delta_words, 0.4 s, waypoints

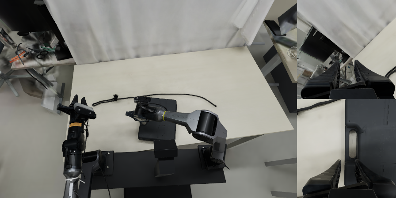R -46 820 307, -5 97 25, 99 8 -12, 26. L -322 635 326, -18 16 97, 67 74 0, 28. Camera 956, -1 89 45, 100 1 0

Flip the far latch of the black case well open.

R left 5 down 23 away 10 tipnear 1 tipright 2 close 1 L left 2 down 18 away 3 tipnear 4 tipleft 2 open 1
